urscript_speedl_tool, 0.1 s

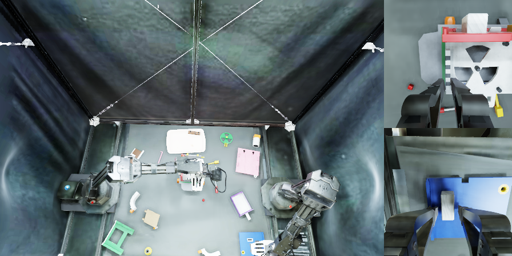R 351 1231 -24, -5 100 1, -100 -5 0, 29. L 38 1155 280, 0 100 0, 7 0 100, 6. Camera 1254, 2 90 44, 100 -2 0

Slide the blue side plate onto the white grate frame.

speedl(in_tool([0.000, 0.000, 0.000, 0.00, 0.00, 0.00]), a=5) # right
rq_move(255) # right
speedl(in_tool([0.000, 0.000, 0.000, 0.00, 0.00, 0.00]), a=5) # left
rq_move(255) # left
